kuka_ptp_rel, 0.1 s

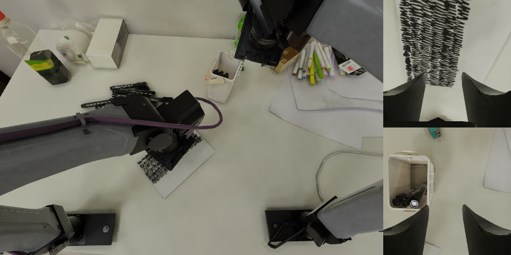R joints 30 104 101 -60 31 42, 391 -165 215, 59 -26 -76, -36 -93 4, 44. L joints -53 98 64 -46 -3 -14, 181 70 52, 14 -10 -99, -63 -77 -2, 47. Camera 53 0 564, 39 -1 -92, -2 -100 1

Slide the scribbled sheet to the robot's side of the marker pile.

R: PTP_REL {A1 0.28, A2 0.62, A3 -0.25, A4 0.60, A5 0.48, A6 0.46}
L: PTP_REL {A1 0.00, A2 0.66, A3 -0.83, A4 1.54, A5 0.00, A6 -0.02}
L: GRIP(45.6)
